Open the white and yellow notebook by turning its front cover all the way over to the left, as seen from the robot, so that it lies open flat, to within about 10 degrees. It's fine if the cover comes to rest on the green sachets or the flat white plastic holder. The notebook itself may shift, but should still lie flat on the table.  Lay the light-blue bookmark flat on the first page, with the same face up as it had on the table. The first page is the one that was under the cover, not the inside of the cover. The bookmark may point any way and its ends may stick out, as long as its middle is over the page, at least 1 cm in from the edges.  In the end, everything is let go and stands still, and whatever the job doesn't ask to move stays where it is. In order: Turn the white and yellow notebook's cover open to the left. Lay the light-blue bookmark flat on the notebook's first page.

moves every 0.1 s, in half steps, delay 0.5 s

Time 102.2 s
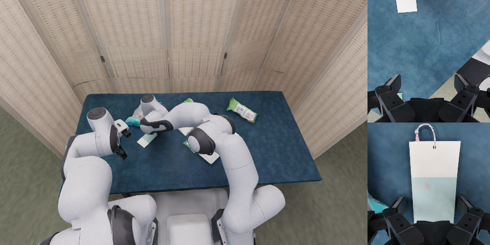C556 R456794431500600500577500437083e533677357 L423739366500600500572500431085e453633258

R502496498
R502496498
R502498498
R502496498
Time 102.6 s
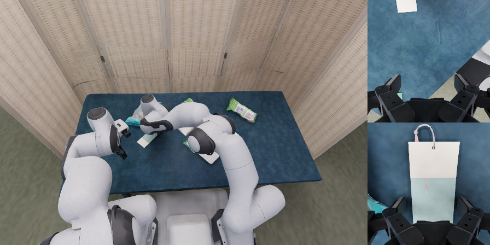C556 R457794431500600500578500437083e533677357 L423739366500600500572500431085e453633258

R500498498
R500498496
R500498496500502500492
R500498496500502500492
R500498496500502500489
hold
R502500496500502500492
R502500496500502500495
R502502496500500500481
R502504496500500500485
R502504498500500500486
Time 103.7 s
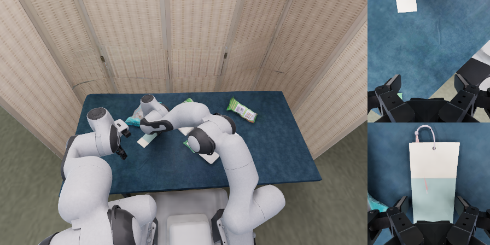C556 R457794431500600500578500437073e533677357 L423739366500600500572500431085e453633258

R502506498500500500489
R500504500500500502489
R500504500500500502489
R500504500
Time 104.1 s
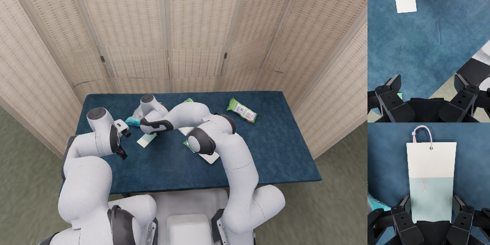C556 R457793431500600500577500436065e533676357 L423739366500600500572500431085e453633258

R500504500
R500504500
R500504500
R500504500
R500504500
R500504500
R500504500
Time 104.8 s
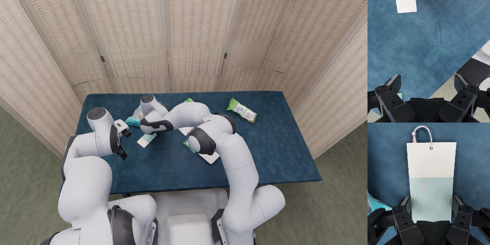C556 R457793430500600500577500436063e533676357 L423739366500600500572500431085e453633258

R500504500
R500504500
R500504500
R500504500
R500488500
R500474500
R500440500
R500408502
R516374501498488500490
R534354498498478500490
R560382496496468500490
R585418494496466502490
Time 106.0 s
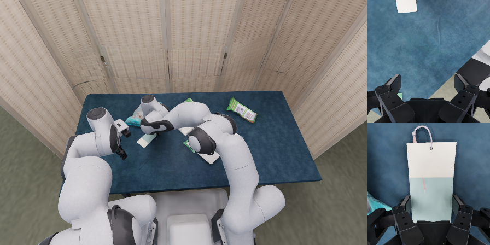C556 R457793430500600500577500436063e534674356 L423739366500600500572500431085e453633258

R597454491494464502490
R601478489494464504490
R595486491496464504490
R589486492498464506490
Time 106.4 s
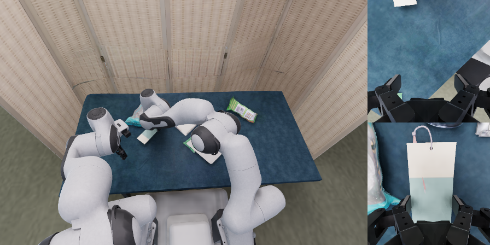C556 R459779432501600502580500440063e537668354 L423739366500600500572500431085e453633258

R557482494498474506490
R554478496500474506490
R558476498500472506490
R570476499500466506490
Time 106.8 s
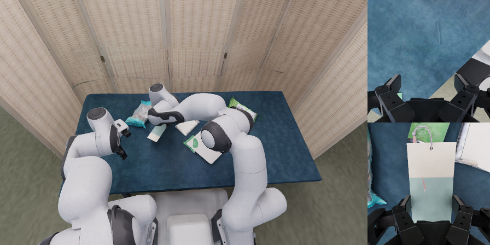C556 R475773432502600501589498454063e546659352 L423739366500600500572500431085e453633258

R584476502500466506490
R590476504500464506490
R590476504500466506490
R558476502500474504490
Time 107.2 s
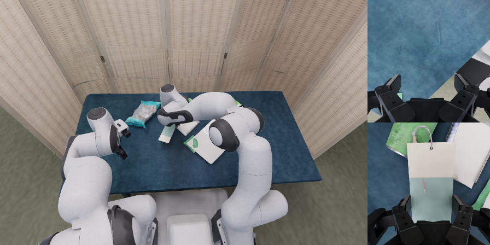C556 R487774431502600500594498467063e553654350 L423739366500600500572500431085e453633258

R554476502500474506490
R554476504500472506490
R556476506502470506490
R570476509502470506490
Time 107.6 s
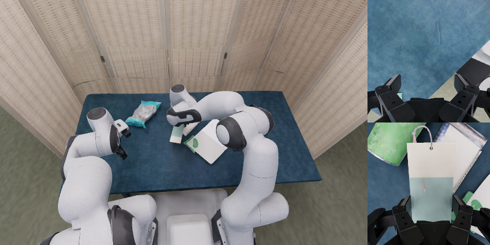C556 R503774431502600500599498484063e559650348 L423739366500600500572500431085e453633258

R578476510502468506490
R570476509500470506490
R572476509500470506490
R572476509502468506490
